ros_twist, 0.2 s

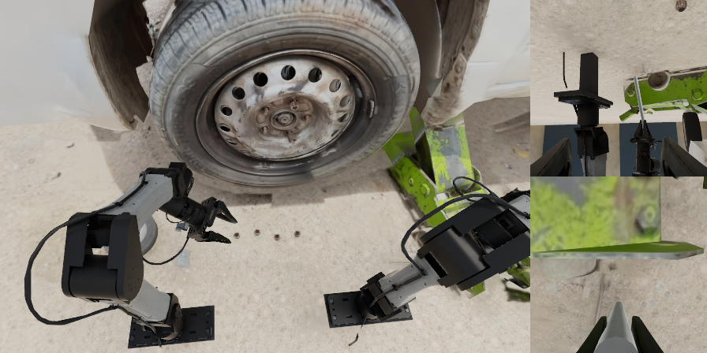R 111 -557 220, 3 -19 -98, -99 -13 0, 15. L 202 91 257, -25 -73 -64, 94 -33 1, 55. Camera -103 7 993, 53 -3 -85, -9 -100 -2

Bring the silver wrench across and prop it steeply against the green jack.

right_twist: {linear: {x: 0.004, y: -0.021, z: -0.008}, angular: {x: 0.00, y: 0.00, z: 0.00}}
right_gripper: {position: 0.000}
left_twist: {linear: {x: -0.003, y: -0.002, z: 0.001}, angular: {x: 0.00, y: 0.00, z: 0.00}}
left_gripper: {position: 0.055}
